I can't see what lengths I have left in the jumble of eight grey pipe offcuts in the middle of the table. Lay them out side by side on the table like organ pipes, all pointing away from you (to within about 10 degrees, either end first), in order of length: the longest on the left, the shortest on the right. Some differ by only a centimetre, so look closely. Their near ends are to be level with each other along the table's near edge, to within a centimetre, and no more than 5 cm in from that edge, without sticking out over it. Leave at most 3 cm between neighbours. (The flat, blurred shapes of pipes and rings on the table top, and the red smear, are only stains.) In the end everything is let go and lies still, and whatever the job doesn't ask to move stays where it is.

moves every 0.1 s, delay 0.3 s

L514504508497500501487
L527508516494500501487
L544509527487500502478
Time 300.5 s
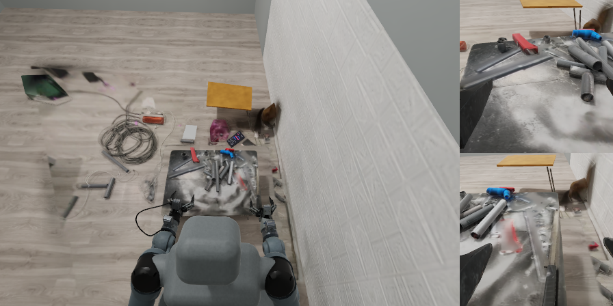C559 R543823372489532594599502511102e568791212 L441819377520528594598495480102e409794219

L553513532479499505485e499542588
L562505538479499504478e426515661
L564508539478502507485
L564524538470501511478e466469704
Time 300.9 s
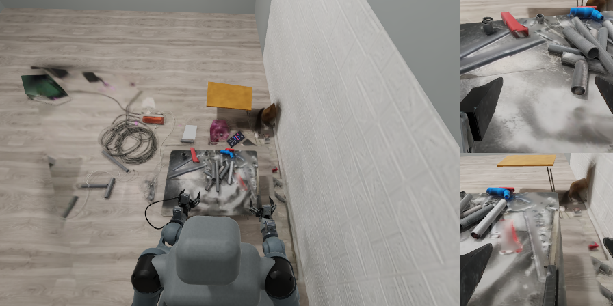C559 R543823372489532594599502511102e568791212 L452825384517546587598495483082e412803234

L565530542464501516485e508455704
L564531546462501519478e541443692
L562526551461500520484e566429674
L555518550467500519490e573426641
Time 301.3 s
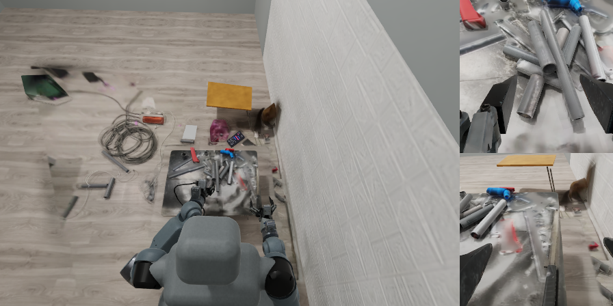C559 R543823372489532594599502511102e568791212 L475827396520564575598487485057e400806280

L545510549475499516500e571425608
L524506542489498510500e546447561
L504512528498498505500
L498513509499499503500
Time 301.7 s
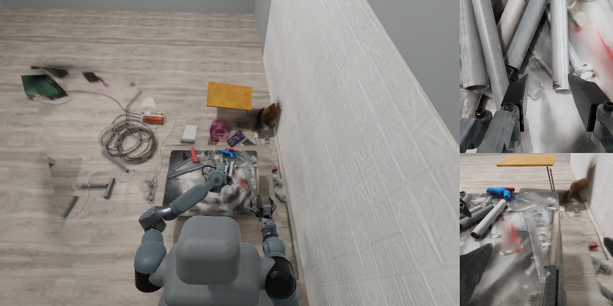C559 R543823372489532594599502511102e568791212 L499838408512591540599493486038e414791327

L501504502e502494504
Le499495504
L498499502
L498500501
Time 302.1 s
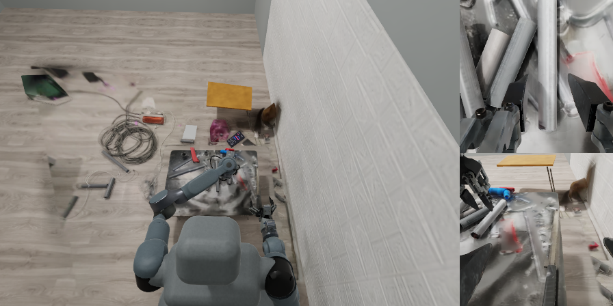C559 R543823372489532594599502511102e568791212 L504841417505594534599499488038e425779341

hold
hold
L499507503
L500514505
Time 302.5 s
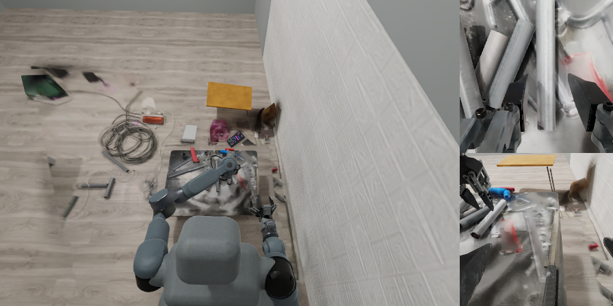C559 R543823372489532594599502511102e568791212 L504841417505594535599500488038e425778341

L501518505e499490507
L503519503e499486509
L498512506
L497509504
L500504502500500500472e499491505
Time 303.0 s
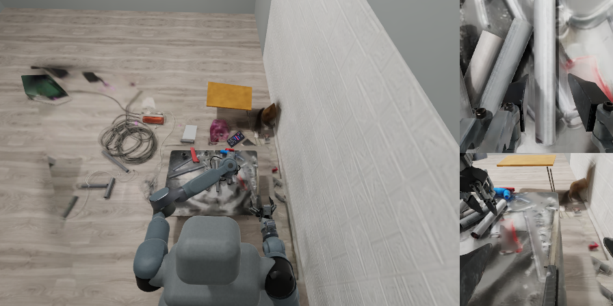C559 R543823372489532594599502511102e568791212 L505846419505594534599499488038e425777342

L502502500500500500472e499491505
L500499502501500500481
L500500500500500500490
L500500500500500500490
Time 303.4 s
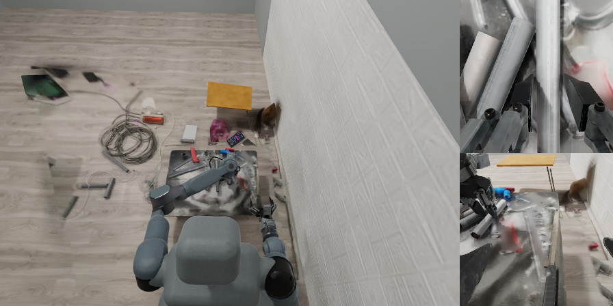C559 R543823372489532594599502511102e568791212 L504849420505594534599499488025e425774344

L501500499500500500490
L501494499
L501487499
L502475501e494479510
L501468502e492472513
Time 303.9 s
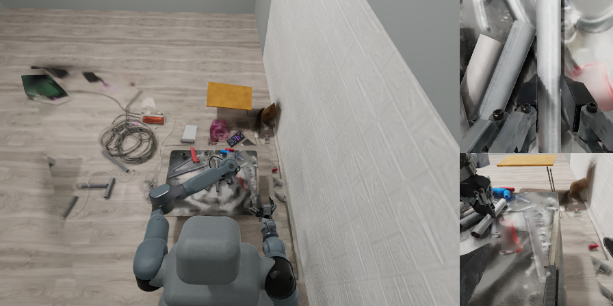C559 R543823372489532594599502511102e568791212 L504849420504594535599500489021e424772345

L499467505
L500472501
L501485499
L501493501e497489504
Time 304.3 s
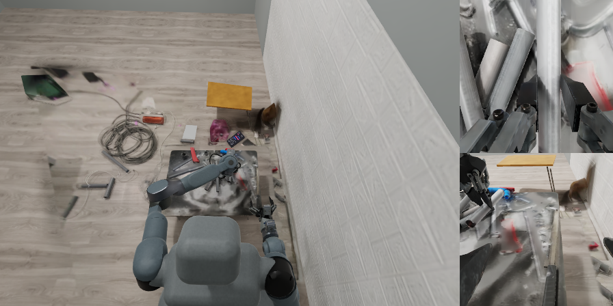C559 R543823372489532594599502511102e568791212 L504840420504594534599499489021e423766348

Le498491504
L499498502
L501500500
hold
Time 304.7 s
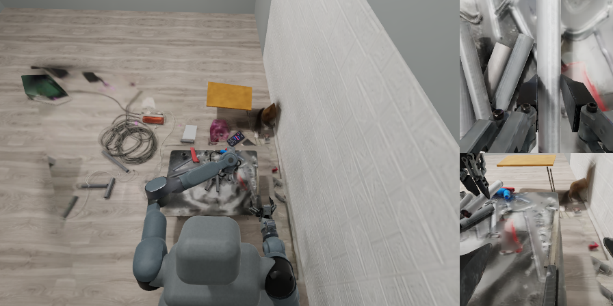C559 R543823372489532594599502511102e568791212 L504835420505594534599499489021e422762350

hold
L494490495
L487480490
L469487480500498500490e461485497
L456499469500497499490e448486491
L445509462500497501490
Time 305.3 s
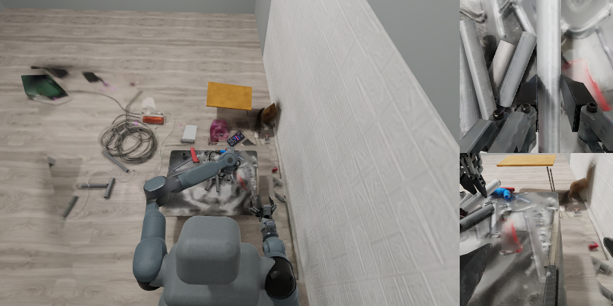C559 R543823372489532594599502511102e568791212 L502832418504594534599500489021e418761349

L448511458499497500490
L449513456499498500490
L446513458499497501490e448489471
L448512457499497500490e450486469
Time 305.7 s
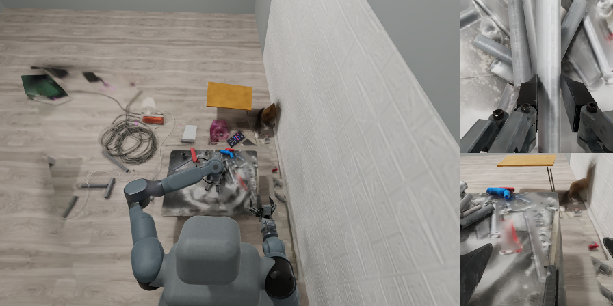C559 R543823372489532594599502511102e568791212 L483832407503594535600499495021e398757344

L447511458499497500490
L452513461
L459516464499499500490
L473521475
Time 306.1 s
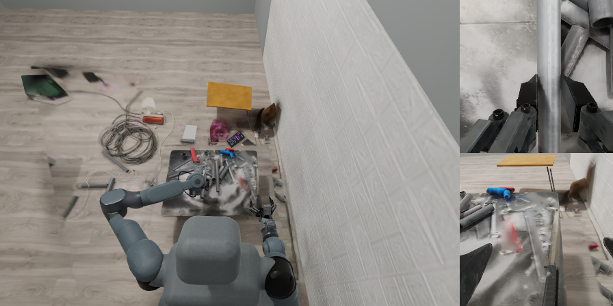C559 R543823372489532594599502511102e568791212 L460837390500594534600499501021e378754331

L485526483
L494522491499500500505
L496517495
L498509500499500500514
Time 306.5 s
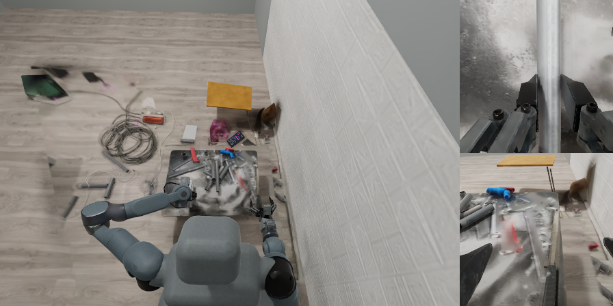C559 R543823372489532594599502511102e568791212 L446844379500594534600499503021e366752318

L500505499499500500512
L500502500500500500509
hold
L500502499
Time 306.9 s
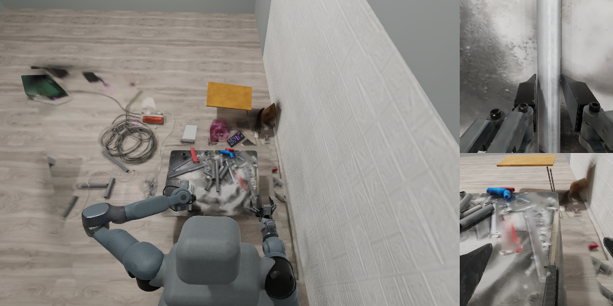C559 R543823372489532594599502511102e568791212 L445849378500594533600499503027e365754316

L500502499
hold
hold
hold
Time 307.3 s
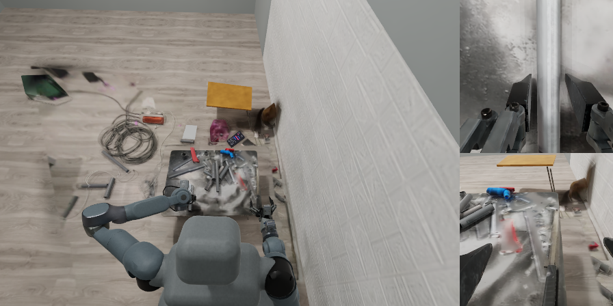C559 R543823372489532594599502511102e568791212 L445849378500594533600499503032e365754317

L502486501
L504472502
L524465514502500500500
L540468522
L555475527503499499500
L554481532503497500500
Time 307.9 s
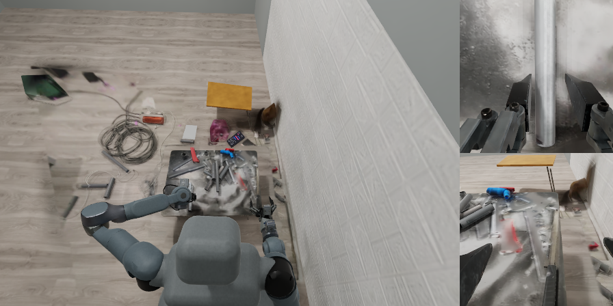C559 R543823372489532594599502511102e568791212 L446843378499595533600500503032e367753319

L554486529502498500500
L549486530503498500500
L539492526502498500500e540488529
L533497524502498500500e535484525
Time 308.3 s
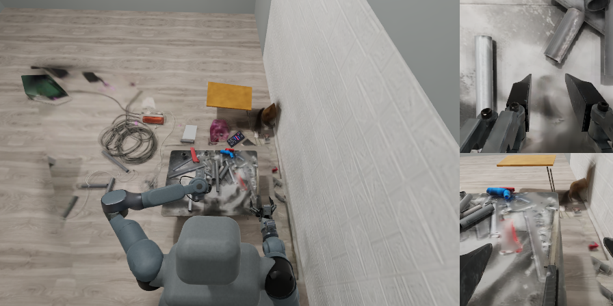C559 R543823372489532594599502511102e568791212 L468835388499594535600499505032e382755334

L515506520
L505514513
L497511507
L498504501e501494503
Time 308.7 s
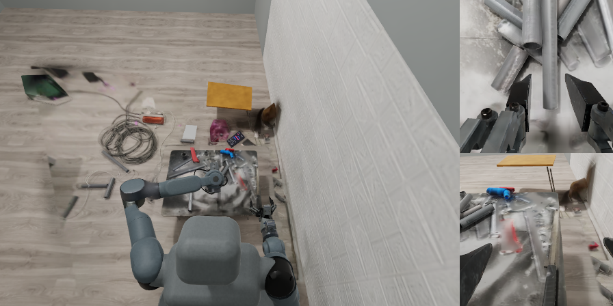C559 R543823372489532594599502511102e568791212 L484833398499593538600499507032e398753345

Le500492503
L500498501
hold
hold
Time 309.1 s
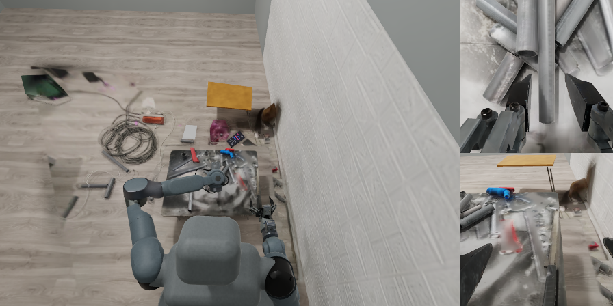C559 R543823372489532594599502511102e568791212 L484836400498593538600499507032e400753346

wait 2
L500505503
L500512506501500500500
L499518507
L498520505e505499503
L498515504e504495503
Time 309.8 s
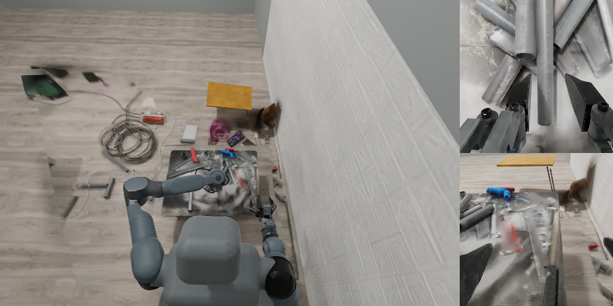C559 R543823372489532594599502511102e568791212 L484837401498592539600499507032e400752347

L496509505
L498504503500500500476
L499502502500500500476
L499501501500500501484
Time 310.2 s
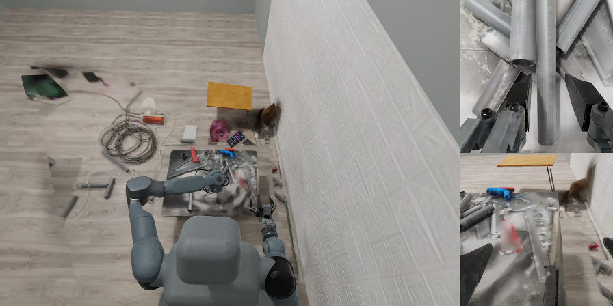C559 R543823372489532594599502511102e568791212 L484843403498592539600499507032e402753347

L498501501500500501491
L498501500500500500491
L498501501500500500491
L498493500
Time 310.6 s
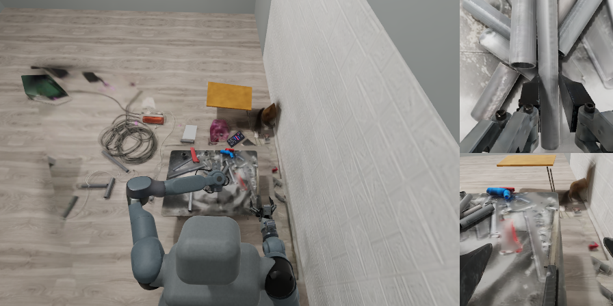C559 R543823372489532594599502511102e568791212 L484843403498592539600499507018e402753348

L498485500
L500475501
L502470501e498478505
L502480501e499483504
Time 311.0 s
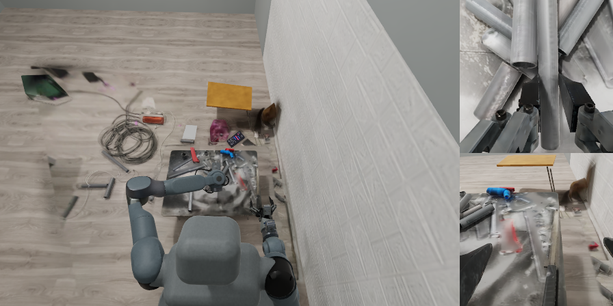C559 R543823372489532594599502511102e568791212 L484842403498592538600500507018e402752348

L501492502
hold
hold
hold
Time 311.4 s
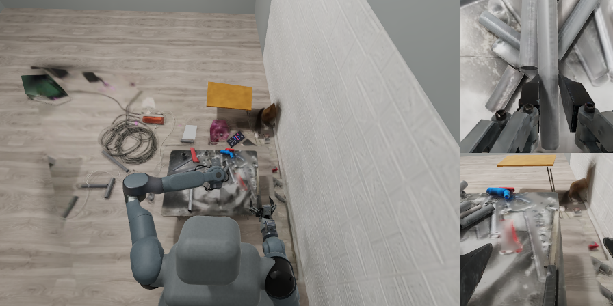C559 R543823372489532594599502511102e568791212 L484834404498592539600499507018e400746348

L487501493
L475503486
L460506478499501500490
L455508471498503500490
L448509468497503500490
L449508466497503500490
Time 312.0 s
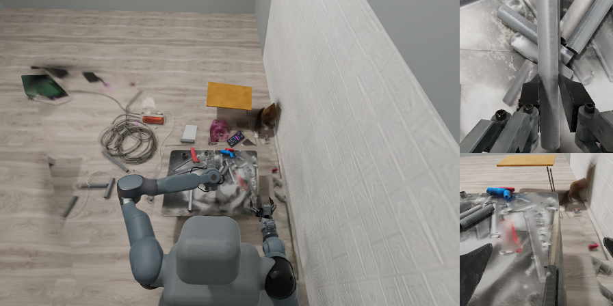C559 R543823372489532594599502511102e568791212 L476834400498592539600499507018e393745345

L448508466498502500490
L450508466498503500490
L455512469497502500490
L461514474
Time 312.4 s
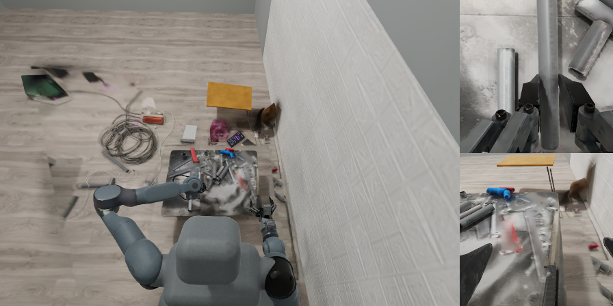C559 R543823372489532594599502511102e568791212 L455837389499593537600500504018e375743331

L476519482
L488524489e494510487
L497520495499501499505e499511495
L496514498
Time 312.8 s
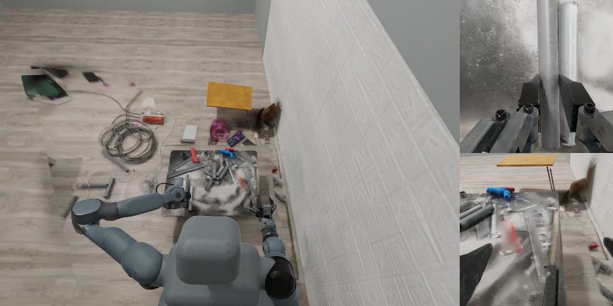C559 R543823372489532594599502511102e568791212 L437842378499594535600500503018e362740316

L498506501500500500514
L499504500500500501512
L500502500500500500508
hold
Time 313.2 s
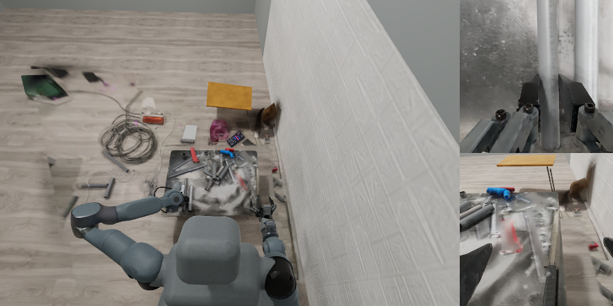C559 R543823372489532594599502511102e568791212 L435849376501594534600499501020e361743313

hold
hold
hold
hold
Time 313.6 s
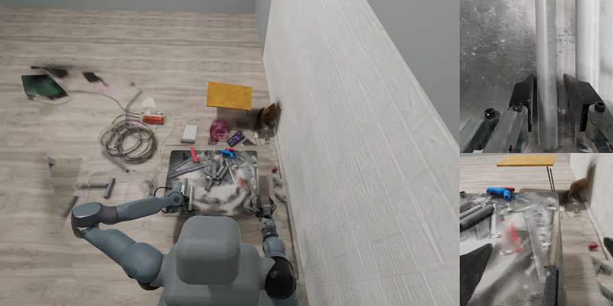C559 R543823372489532594599502511102e568791212 L435849376500594534600499501029e361743314

hold
L502485502
L504470504
L523468524500500500500
L538476540498500500505
L546484552496500500507
L542489556496499500505e546510547
L543492557496499500500e550509543
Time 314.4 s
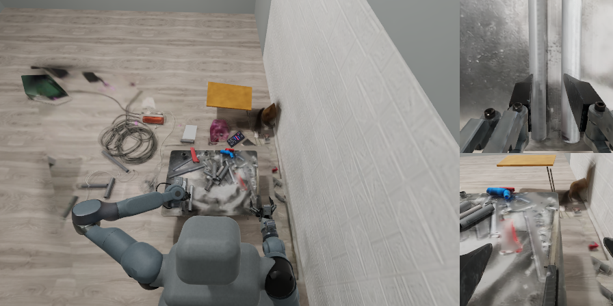C559 R543823372489532594599502511102e568791212 L441841380500595531600500502030e364742319

L543495554495498500500
L541494552495498501505
L539493552495497501505
L533494546497498500500
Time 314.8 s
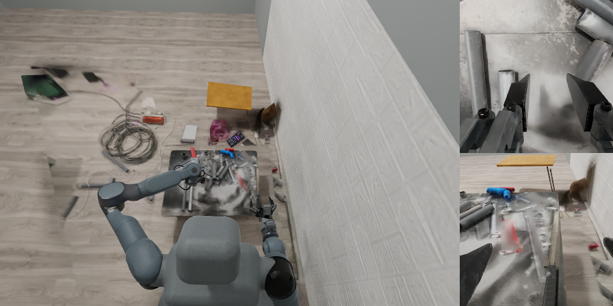C559 R543823372489532594599502511102e568791212 L459838400500597523600499501035e383745338

L526496540498498500500
L516503527
L511507518
L503505509
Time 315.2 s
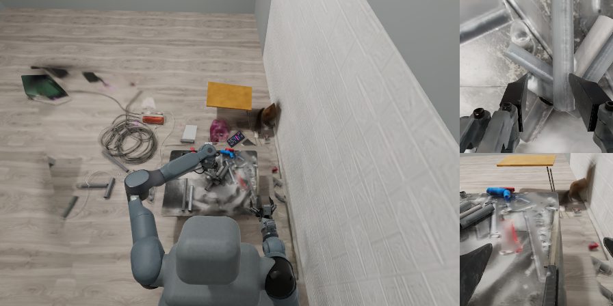C559 R543823372489532594599502511102e568791212 L475837419500599517600500502040e405745350

L501502501
L502500500
L502500499
L502500499
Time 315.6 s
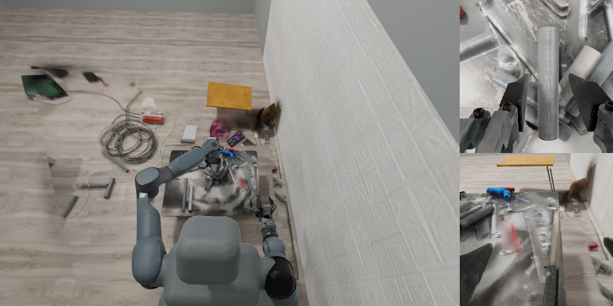C559 R543823372489532594599502511102e568791212 L478838425500599516600500504040e413746353

L502500499
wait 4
L501507500
L501514501
L499518502
L497518503
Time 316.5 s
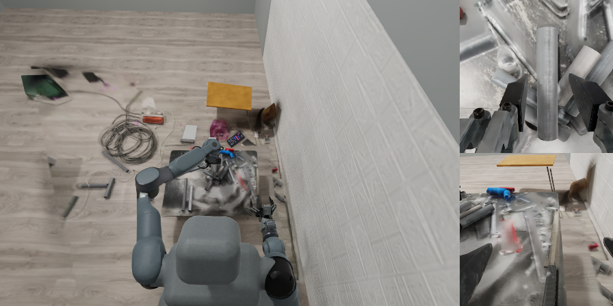C559 R543823372489532594599502511102e568791212 L479839425500599516600500504040e414746353

L497514503
L498510502
L499504502499500500472
L499501501499500500472
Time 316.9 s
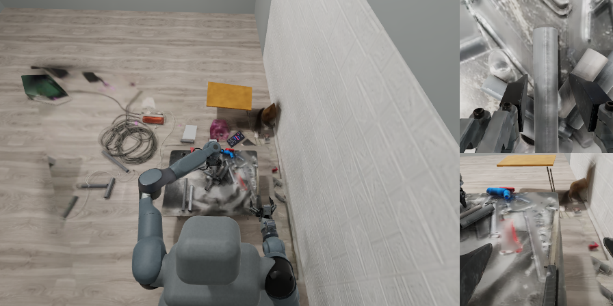C559 R543823372489532594599502511102e568791212 L479845426500599516600500504040e416749353

L498500502500499500481
L499500502500499500489
L499500502500499500489
L499500501500499500489
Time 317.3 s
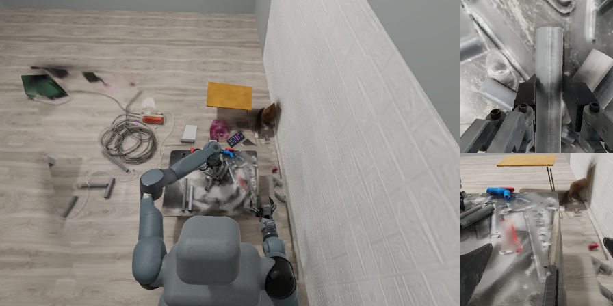C559 R543823372489532594599502511102e568791212 L479847426500599515600500503024e417750353

L499493501
L499487501
L500479502
L500475502
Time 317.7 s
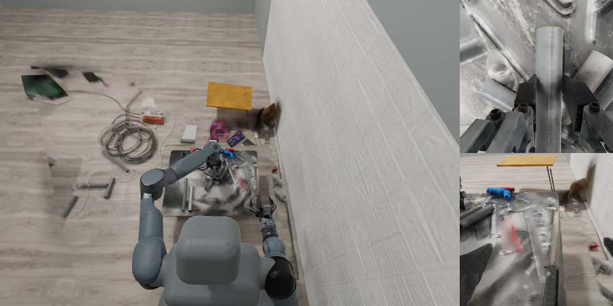C559 R543823372489532594599502511102e568791212 L479847426500599515600500504024e417749353

L501483502
L501493502
hold
hold
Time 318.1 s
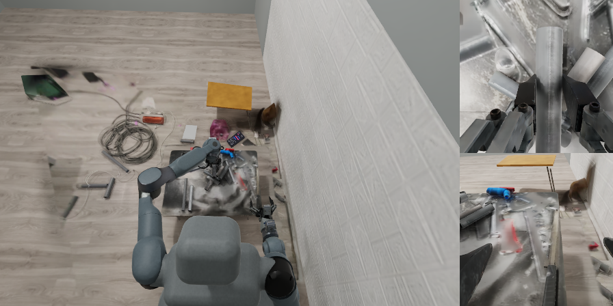C559 R543823372489532594599502511102e568791212 L479840426500599515600500504024e415747353

L493500488501501500490
L487500476502501500490
L479502462504500500490
L479503451506501500490
L477504443506502500490
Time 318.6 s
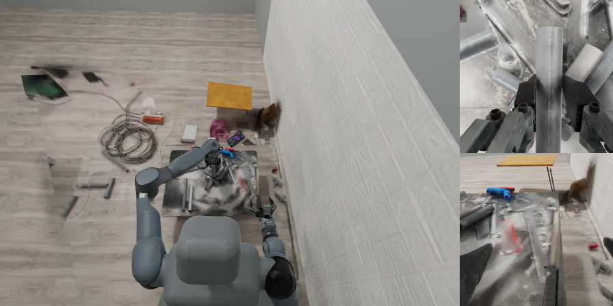C559 R543823372489532594599502511102e568791212 L477839424500599516600500504024e411746352

L478503440506503500490
L477503440506502500490
L478504441505502499490
L481507448503502499490
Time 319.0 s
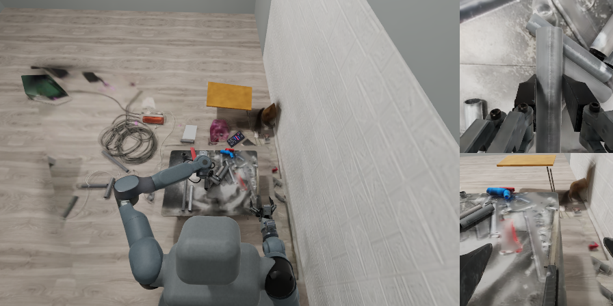C559 R543823372489532594599502511102e568791212 L466839406499597525600500506024e391747343

L483511455502502500490
L491517471
L496523483
L499519494500500499505
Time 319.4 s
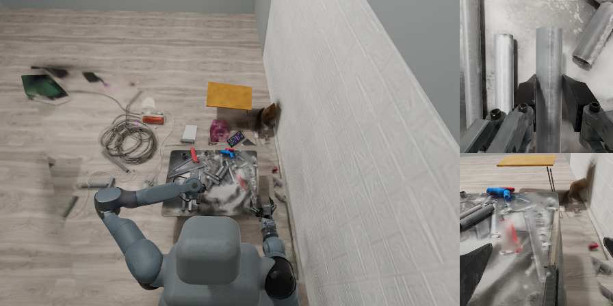C559 R543823372489532594599502511102e568791212 L456841385499594533600500504024e376747332

L498514498
L498507501500499500514
L498504501500499500512
L500502501500500500509
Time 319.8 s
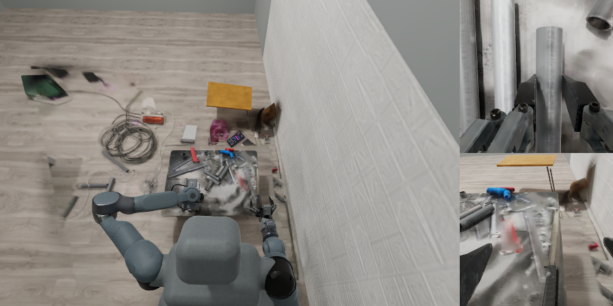C559 R543823372489532594599502511102e568791212 L455848379500594533600499503024e373749328

hold
hold
hold
hold
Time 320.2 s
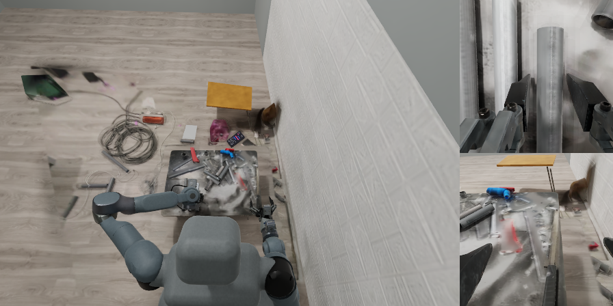C559 R543823372489532594599502511102e568791212 L454849379500594533600499503035e373750328

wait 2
L502485502
L503471503
L517468520502514499500
L528476532502528499500
L527487537502529500506
L525494536502527500506
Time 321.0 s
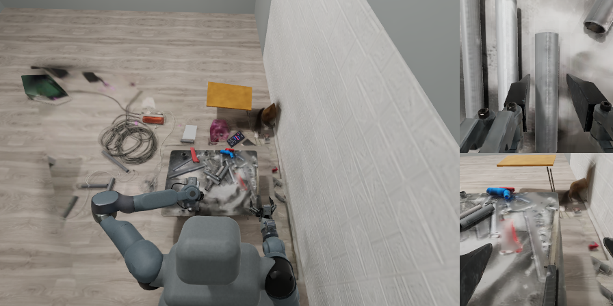C559 R543823372489532594599502511102e568791212 L456843380501595532600499498035e374748329

L516503526501517500500
L508508519501507500500
L503506509e508489509
L500503502e505488507
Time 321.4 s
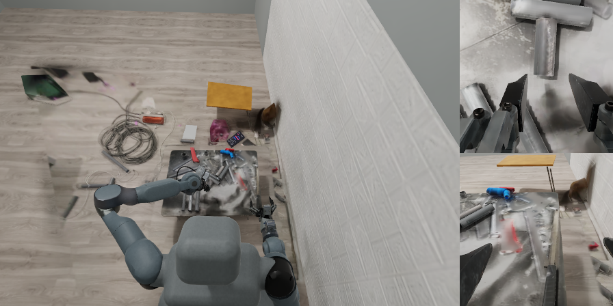C559 R543823372489532594599502511102e568791212 L468839393516594531591499458040e377743334

L498498503
L499498502
L500498502
L500498502
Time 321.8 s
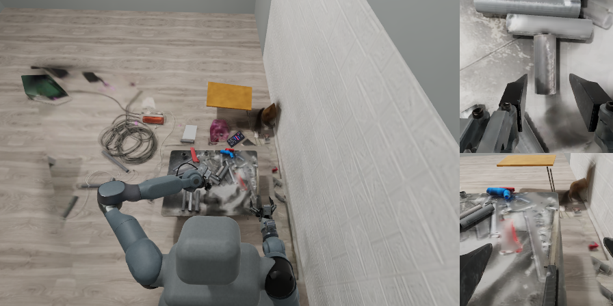C559 R543823372489532594599502511102e568791212 L470841396517594530589499454041e380741337

hold
hold
hold
hold
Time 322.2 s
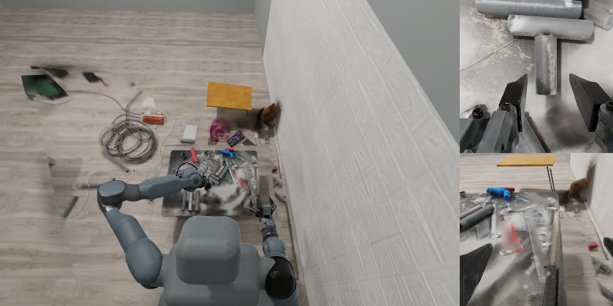C559 R543823372489532594599502511102e568791212 L470841396517594531589499455041e380741337

L501507502
L502513505
L503519504e512496510
L503519503e514492512
L500513504
L499509504
L500505502500500501472
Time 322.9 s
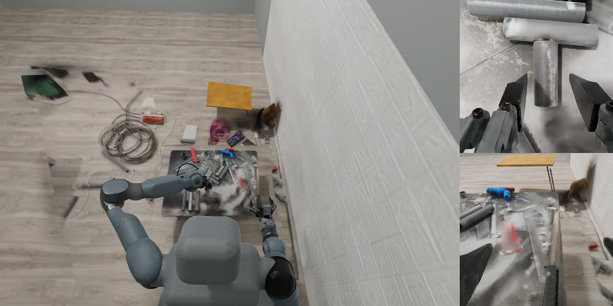C559 R543823372489532594599502511102e568791212 L471846398517594531589498455041e382741339

L500503499500500501472e505495504
L500502498500500500481e503494503
L500501498500500500489
L500501498500500501489
